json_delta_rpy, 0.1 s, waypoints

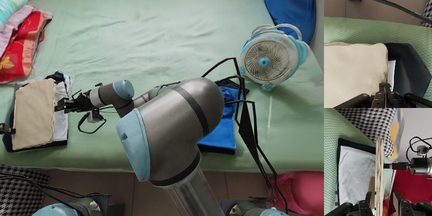R 396 429 148, -10 93 -36, -25 33 91, 41. L 323 668 75, 24 -26 -94, -13 95 -29, 4. Camera 79 0 814, 45 2 -89, 2 -100 -1

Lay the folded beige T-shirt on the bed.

{"right": {"position": {"x": -4.5, "y": 18.4, "z": -5.8}, "rotation": {"roll": 1.4, "pitch": 0.2, "yaw": 0.2}, "grip": 0.47}, "left": {"position": {"x": 0.8, "y": 1.8, "z": 1.7}, "rotation": {"roll": -3.5, "pitch": -0.7, "yaw": -0.5}, "grip": 0.01}}
